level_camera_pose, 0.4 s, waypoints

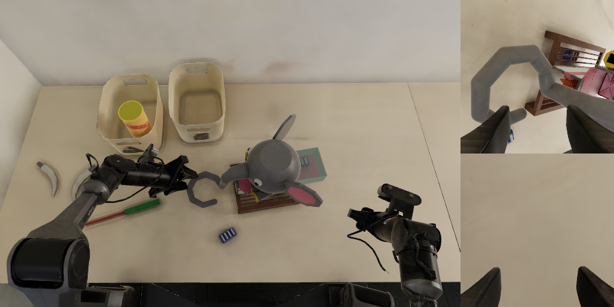R 352 754 156, 14 94 30, 92 0 -40, 57. L -129 781 283, 66 73 16, 64 -66 38, 43. Camera 915, -1 91 42, 100 1 0
R588689289514594530592500460057 L468695321566573516564434538043

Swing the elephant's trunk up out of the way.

R588689289514594531592499460056 L466707315538590523584456532044
